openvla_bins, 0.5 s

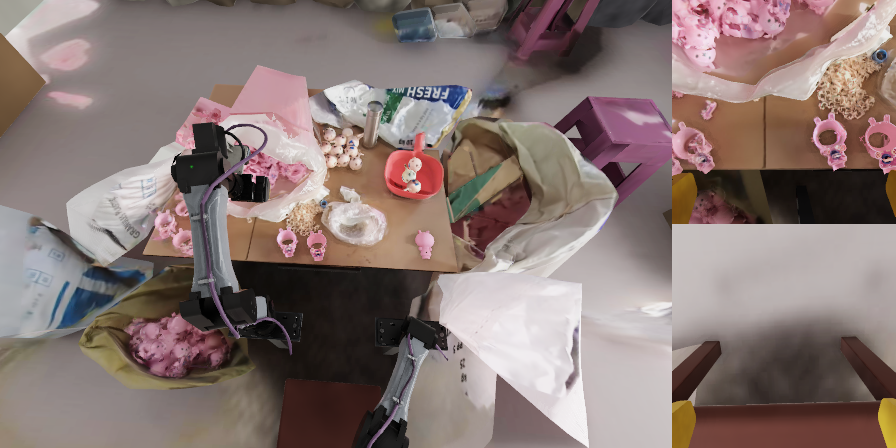R -42 785 771, -3 58 81, -100 -9 2, 88. L -237 -86 751, 0 2 100, 100 5 0, 93. Camera 1336, 2 -49 -87

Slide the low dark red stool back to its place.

128 128 128 127 128 129 246 128 128 128 128 128 128 255
